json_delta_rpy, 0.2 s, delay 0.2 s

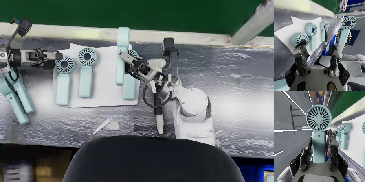R 429 58 182, 54 84 0, 0 0 -100, 48. L 434 275 115, 18 -86 -48, -2 -49 87, 76. Camera 185 2 1029, 17 1 -99, 5 -100 0

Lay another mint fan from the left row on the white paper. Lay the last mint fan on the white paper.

{"right": {"position": {"x": 0.0, "y": 0.4, "z": 0.6}, "rotation": {"roll": 0.3, "pitch": 0.2, "yaw": 0.0}, "grip": 0.04}, "left": {"position": {"x": -14.5, "y": -25.6, "z": -0.7}, "rotation": {"roll": -4.5, "pitch": -0.5, "yaw": 2.7}}}
